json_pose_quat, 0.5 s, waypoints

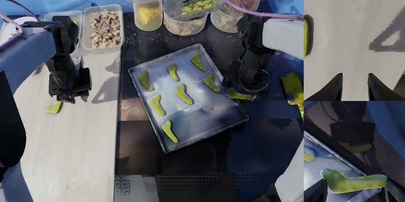R 318 -274 37, -6 1 -100, -55 -84 3, 64. L 372 175 58, -5 1 -100, 2 -100 -1, 29. Camera -3 -3 688, 47 -3 -88, -15 -99 -5
{"right": {"position": [0.318, -0.274, 0.037], "rotation": [0.005, 0.958, -0.286, -0.028], "gripper": 0.064}, "left": {"position": [0.372, 0.175, 0.058], "rotation": [0.007, -1.000, -0.012, 0.025], "gripper": 0.029}}

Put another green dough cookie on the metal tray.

{"right": {"position": [0.308, -0.250, 0.049], "rotation": [-0.003, 0.878, -0.478, -0.005], "gripper": 0.053}, "left": {"position": [0.383, 0.232, 0.075], "rotation": [-0.002, -0.998, 0.067, 0.003], "gripper": 0.034}}
